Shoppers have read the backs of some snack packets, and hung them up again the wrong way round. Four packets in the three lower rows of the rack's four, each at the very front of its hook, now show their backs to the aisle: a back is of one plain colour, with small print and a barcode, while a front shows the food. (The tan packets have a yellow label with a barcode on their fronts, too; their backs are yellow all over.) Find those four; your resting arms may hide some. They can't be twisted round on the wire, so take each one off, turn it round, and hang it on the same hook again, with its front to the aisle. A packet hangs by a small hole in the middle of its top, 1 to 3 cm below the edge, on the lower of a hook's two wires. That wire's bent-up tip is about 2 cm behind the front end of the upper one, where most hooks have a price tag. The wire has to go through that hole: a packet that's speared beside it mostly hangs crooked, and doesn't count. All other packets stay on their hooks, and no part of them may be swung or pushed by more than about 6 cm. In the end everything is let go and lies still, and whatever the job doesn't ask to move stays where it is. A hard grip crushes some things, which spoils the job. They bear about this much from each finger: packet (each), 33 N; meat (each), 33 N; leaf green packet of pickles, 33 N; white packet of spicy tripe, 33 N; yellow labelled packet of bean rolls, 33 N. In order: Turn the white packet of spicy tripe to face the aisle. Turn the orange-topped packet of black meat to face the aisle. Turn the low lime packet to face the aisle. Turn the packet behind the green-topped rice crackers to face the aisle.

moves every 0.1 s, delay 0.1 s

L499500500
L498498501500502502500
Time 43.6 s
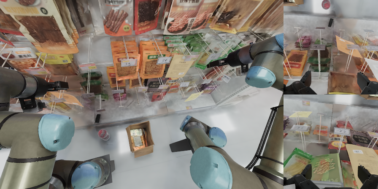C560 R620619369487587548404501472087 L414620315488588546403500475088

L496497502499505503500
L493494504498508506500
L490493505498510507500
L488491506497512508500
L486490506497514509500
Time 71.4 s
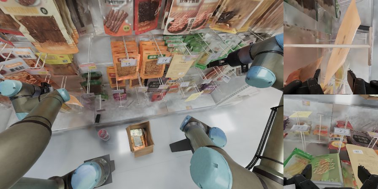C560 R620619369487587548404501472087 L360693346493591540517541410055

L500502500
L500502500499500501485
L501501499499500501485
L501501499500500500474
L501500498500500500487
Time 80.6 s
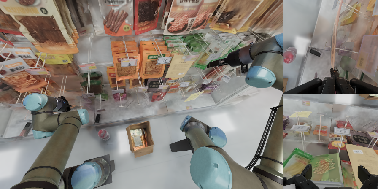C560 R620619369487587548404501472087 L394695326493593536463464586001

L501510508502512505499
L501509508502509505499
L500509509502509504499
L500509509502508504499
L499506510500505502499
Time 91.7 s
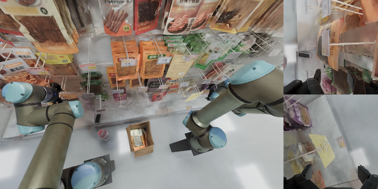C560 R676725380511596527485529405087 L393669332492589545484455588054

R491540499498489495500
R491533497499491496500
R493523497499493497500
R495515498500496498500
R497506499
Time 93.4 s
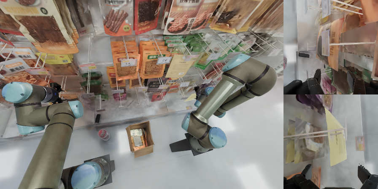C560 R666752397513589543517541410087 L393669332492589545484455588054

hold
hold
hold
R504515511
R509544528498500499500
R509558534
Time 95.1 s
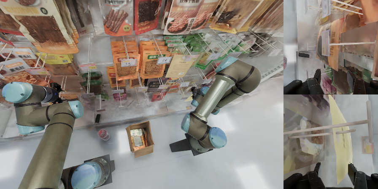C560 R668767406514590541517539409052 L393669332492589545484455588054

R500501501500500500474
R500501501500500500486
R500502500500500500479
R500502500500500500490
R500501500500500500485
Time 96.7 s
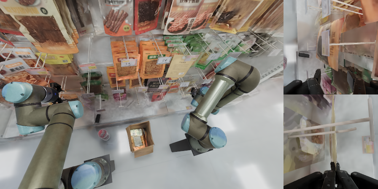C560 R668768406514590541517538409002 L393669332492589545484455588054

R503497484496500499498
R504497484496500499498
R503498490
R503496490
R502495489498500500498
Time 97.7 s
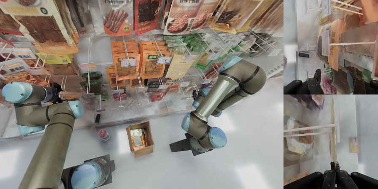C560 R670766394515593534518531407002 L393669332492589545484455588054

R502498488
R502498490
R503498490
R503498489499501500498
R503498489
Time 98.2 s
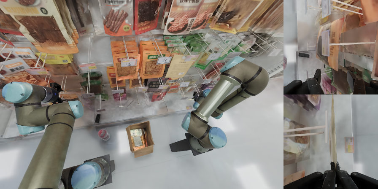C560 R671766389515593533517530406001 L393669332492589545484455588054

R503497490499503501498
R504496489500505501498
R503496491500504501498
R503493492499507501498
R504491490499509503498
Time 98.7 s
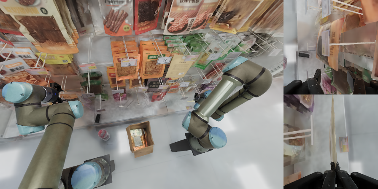C560 R672764385515594531512529405001 L393669332492589545484455588054

R506488487499514504498
R506488488499515504498
R507487490499517504498
R507487490499517505498
R508488490499517505498
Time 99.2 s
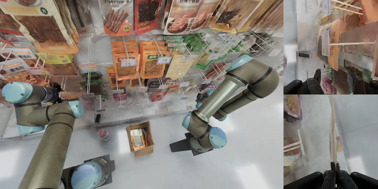C560 R674759380516596525487527405001 L393669332492589545484455588054

R508488490499517505498
R509488490499518505498
R509487490499518505498
R510488490498519505498
R510488490498519505498
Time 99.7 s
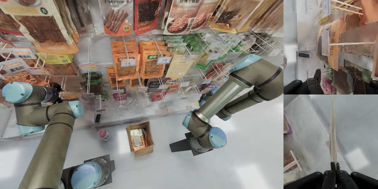C560 R678754375514597518459523412001 L393669332492589545484455588054

R511489491498521506498
R511489492499521506498
R512491493499522506498
R513492494499522505498
R513494496499522505498
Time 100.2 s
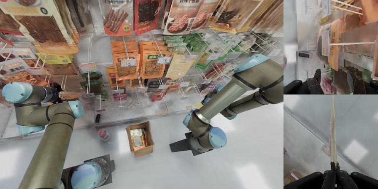C560 R682750372510599512430515430001 L393669332492589545484455588054

R513496496499522505498
R513497497499522506498
R513498498499522506498
R513497500499522506498
R512498500499522506498
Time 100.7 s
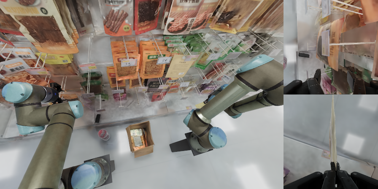C560 R688749370504600507410506458001 L393669332492589545484455588054

R512498501499522506498
R512499502499522505498
R512499502499522505498
R512500502499522506498
R511500502499522506498
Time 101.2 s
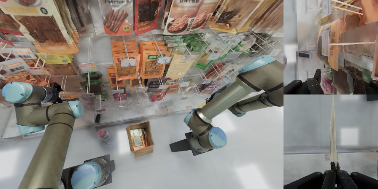C560 R693748371497600505400497491001 L393669332492589545484455588054

R511501504499523506498
R510501505499522506498
R511502506499522506498
R511502507499522506498
R511502507499523506498
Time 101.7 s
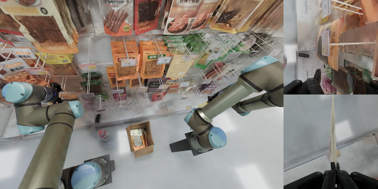C560 R697749373490599505404489526001 L393669332492589545484455588054

R510504508499522506498
R509505509499522506498
R508508511499522506498
R507508512499522506498
R504506508500514504498
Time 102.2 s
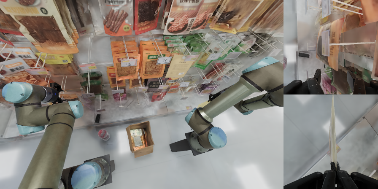C560 R701752378483598508420481558001 L393669332492589545484455588054

R504506507500513503498
R504508508500514504498
R504507508499512503498
R504507508499512503498
R504508509499513503498
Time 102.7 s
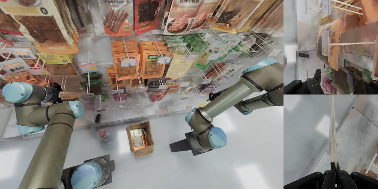C560 R703754381480597511433478571001 L393669332492589545484455588054

R503507508500512503498
R503507509500511504498
R503508509500513504498
R503507508499511503498
R502507508500511503498
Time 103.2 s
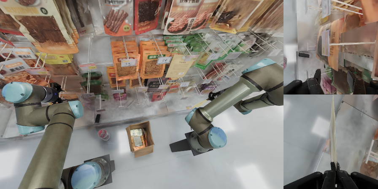C560 R704758385477596515451476584001 L393669332492589545484455588054

R503508510500512503498
R502507509500511503498
R503507508499511503498
R501508509499511503498
R501508508500510503498
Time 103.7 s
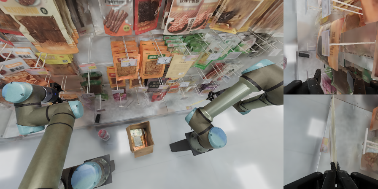C560 R705761389476595518467475591001 L393669332492589545484455588054

R500506508500508502498
R500505509500507502498
R500506510499508502498
R499505510500506502498
R499504509500504501498
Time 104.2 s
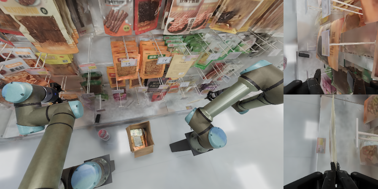C560 R704764393475595520479475594001 L393669332492589545484455588054

R499503509
R500502508500502500498
R500501507
R499500507
R499500507
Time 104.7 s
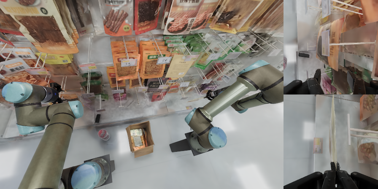C560 R704765396475595521482474595001 L393669332492589545484455588054

R499500506
R499500505
R499500504
R499500504
R499500504
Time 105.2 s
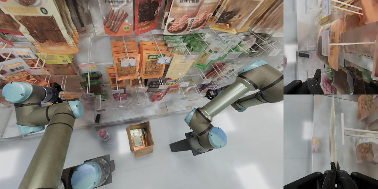C560 R704765398475595521482474595001 L393669332492589545484455588054

R499499504
R499499503
R499499503
R500499503
R500499503
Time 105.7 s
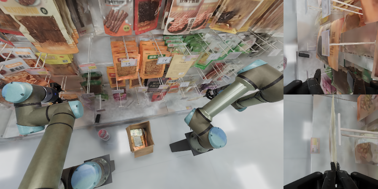C560 R703764399475595521482474595001 L393669332492589545484455588054

R500499503
R499499503
R500498503
R499498503
R500498503
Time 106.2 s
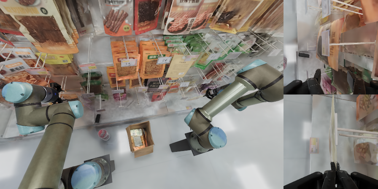C560 R703764400475595521482474595001 L393669332492589545484455588054

R500498503
R501498502
R500499502
hold
hold
hold
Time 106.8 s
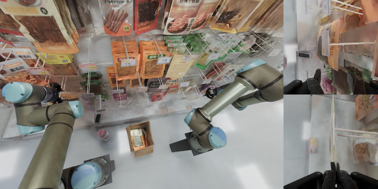C560 R703764401475595521482474595001 L393669332492589545484455588054

hold
R500499502
R500499504
R500499506
R499500506
R499501505
R499502503
R499502503
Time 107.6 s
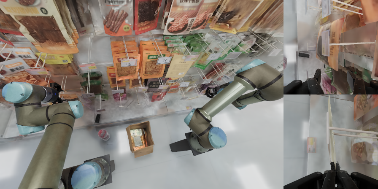C560 R703763404475595521482474595002 L393669332492589545484455588054

R499503503
R498503503
R499503502
R499503502
R499503502
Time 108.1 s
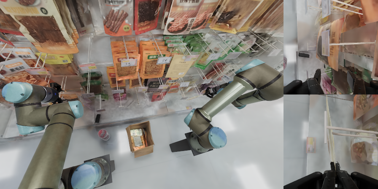C560 R703764404475595521482474595002 L393669332492589545484455588054

R499503503
R499503502
R499503502
R499503502
R499503502
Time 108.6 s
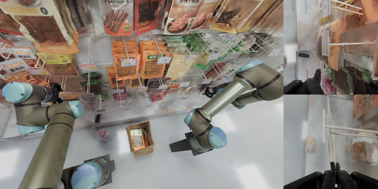C560 R703765405475595521482474595002 L393669332492589545484455588054

R499504502
R499504502
R499504502
R499503502
R499502501
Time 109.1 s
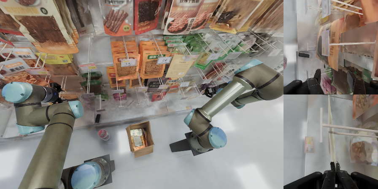C560 R703766406475595521482474595002 L393669332492589545484455588054

R499502500
R499502499
R499502499
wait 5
R499503504501500501498
R498505508503500501498
R499505511504500501498
R499504511504500500498
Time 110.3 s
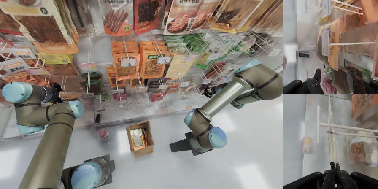C560 R702767408474594524482471594002 L393669332492589545484455588054

R499502508502500500514
R499501504501500500508
R500500501500500500508
R500500501
R500500501500500500504
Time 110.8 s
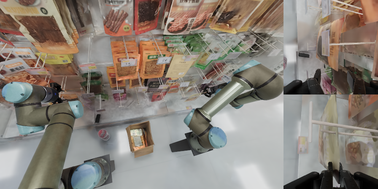C560 R701768410474593526483469594009 L393669332492589545484455588054

R501500501500500500505
R500500501500500500505
hold
R501495499500500500511
R503490498500500500511
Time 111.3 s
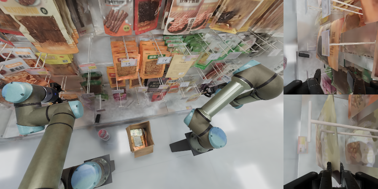C560 R701768410474593525483470594015 L393669332492589545484455588054

R507476493503500500527
R510466490505500501517
R512459487507500501528
R512460487507500501517
R508474491505500500512
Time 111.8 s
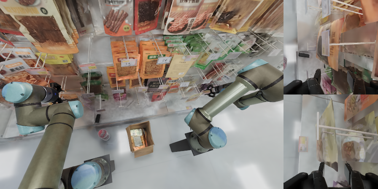C560 R705754406473591532483463591052 L393669332492589545484455588054

R504488496
hold
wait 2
R503494494499500500500
R510479478497501499500
R517459455494501497500
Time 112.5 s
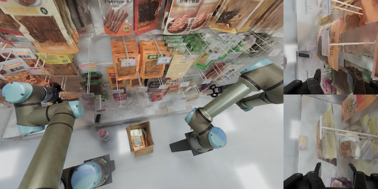C560 R707749403473591532483462591054 L393669332492589545484455588054

R519442434491501496500
R513435420490500497500
R505436414489500498500
R496443419490500498500
R491456433491500499500
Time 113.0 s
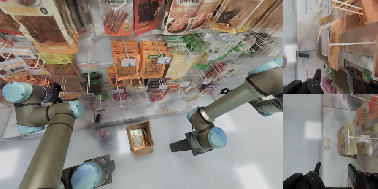C560 R712722369477596518482477596054 L393669332492589545484455588054

R491472456495500499500
R495488480
R499497495
hold
hold
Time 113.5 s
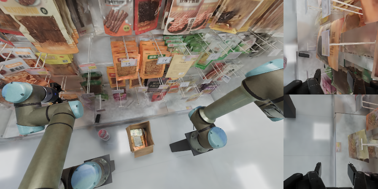C560 R710715358478597514482482597054 L393669332492589545484455588054

hold
R500497501
R499488504
R497474509
R495458514
R490445517
R484432519501500500500
R476421519
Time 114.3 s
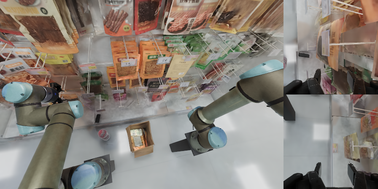C560 R707696363478596514482482597054 L393669332492589545484455588054

R468412517502500500500
R458405514
R447402508
R437400501502500500500
R429402493
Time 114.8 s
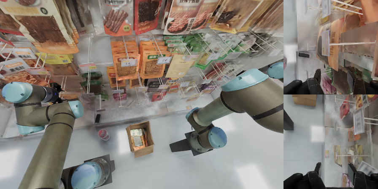C560 R687654368478596516482480596054 L393669332492589545484455588054

R423406485
R418412478501500500500
R417421471
R418431466502500500500
R424443464
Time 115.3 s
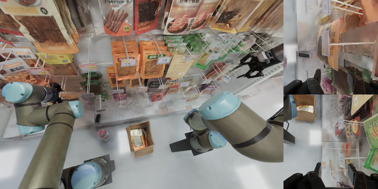C560 R651616357477596518482478596054 L393669332492589545484455588054

R432454464502500501500
R444465468
R457475474
R473485484
R488493493
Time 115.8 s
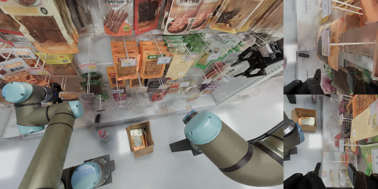C560 R627600343476595519482476596054 L393669332492589545484455588054

R497498498
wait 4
R500500505501500500500
R500500517503500499500
R497500535505500498500
R490499552507500498500
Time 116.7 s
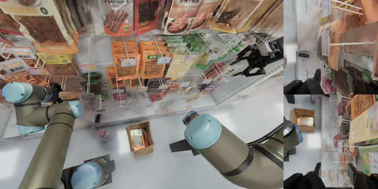C560 R626600348478595523482473595054 L393669332492589545484455588054

R479499564509500500500
R466498568510500502500
R455499565510500504500
R449498556509499505500
R452499542507499505500
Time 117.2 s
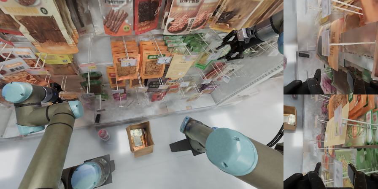C560 R610599376475590537483459590054 L393669332492589545484455588054

R466499526505499504500
R484500511
R496501503
hold
hold
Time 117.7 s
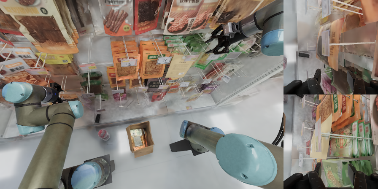C560 R602598382471587540484454588054 L393669332492589545484455588054

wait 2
R496520506498500499500
R486558515494501496500
R481574517493501495500
R486550510495501497500
R496515503
hold
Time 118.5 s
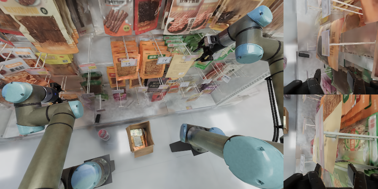C560 R597618386476591534483461591054 L393669332492589545484455588054

hold
hold
R500500501500500500485
R500500501500500500485
R500501500500500500473
R500501500500500500486
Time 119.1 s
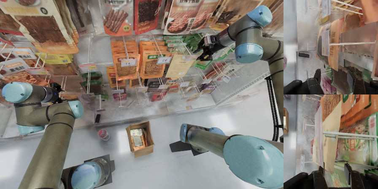C560 R597618387475591534483461591038 L393669332492589545484455588054

R500501500500500500479
R500501501500500500489
R500501501500500500484
R500501500500500500493
R501501500500500500488
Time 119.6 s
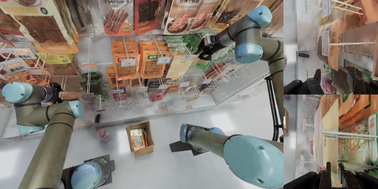C560 R597619387476591534483461591011 L393669332492589545484455588054

R501501500500500500494
R501500500500500500488
R501500500500500500493
R501500500500500500494
hold
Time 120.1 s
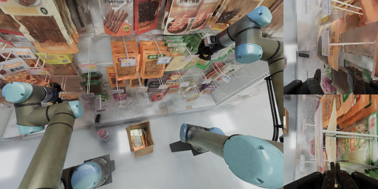C560 R597619387475591534483461591002 L393669332492589545484455588054

hold
hold
R501498494499500499498
R502497489498500499498
R503495485497500499498
R503494485497500500498
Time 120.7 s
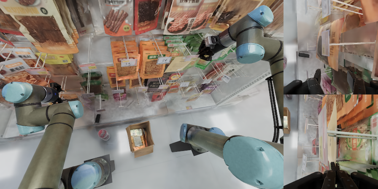C560 R598618384476592533483463591001 L393669332492589545484455588054

R503495484497500500498
R503497484
R502504491501500500498
R501509499505500500498
R501515505506500501498
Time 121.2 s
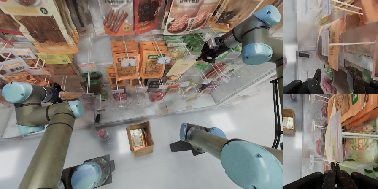C560 R599619379476592532483464592001 L393669332492589545484455588054

R501514506507500501498
R501510504504500501498
R501504495
R502501489
R502501484
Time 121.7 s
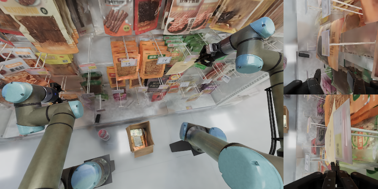C560 R600622378475589537483458589001 L393669332492589545484455588054

R502500484
R501500489
R502500489
R502500488
R502499490
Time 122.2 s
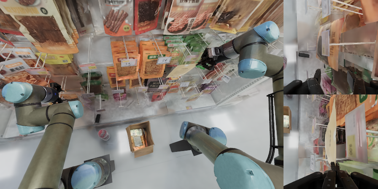C560 R601622372475589537483458589001 L393669332492589545484455588054

R500497491500496498498
R500494490500492496498
R500490486500488494498
R500488487499487494498
R499488487499484493498
